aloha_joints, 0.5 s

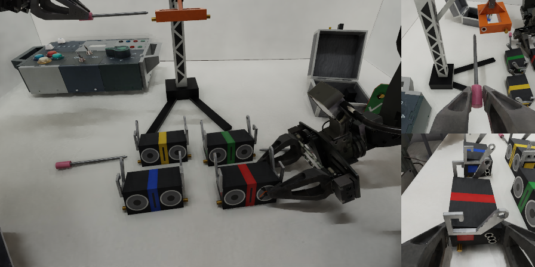R joints -1 47 57 -95 -66 -8, 152 -99 25, -17 92 -35, 98 14 -12, 54. L joints 18 10 29 115 -80 -48, 363 218 227, 17 -89 -43, -99 -16 -6, 11. Camera -108 0 315, 79 2 -61, 1 -100 -2
[0.315, 0.175, 0.507, 2.005, -1.389, -0.846, 0.17, -0.020, 0.812, 0.993, -1.651, -1.154, -0.138, 0.80]

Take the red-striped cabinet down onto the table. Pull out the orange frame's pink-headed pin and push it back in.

[0.315, 0.175, 0.507, 2.005, -1.389, -0.846, 0.05, -0.025, 0.837, 0.996, -1.662, -1.150, -0.143, 1.00]
